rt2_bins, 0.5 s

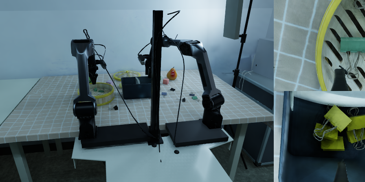R 399 -60 131, 13 20 -97, 98 12 15, 43. L 429 288 100, 13 -2 -99, -97 -22 -13, 48. Camera -801 186 565, 90 -13 -41, -14 -99 0

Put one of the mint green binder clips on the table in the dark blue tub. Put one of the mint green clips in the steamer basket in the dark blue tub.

0 143 79 113 138 129 169 121 128 128 128 128 128 128 131
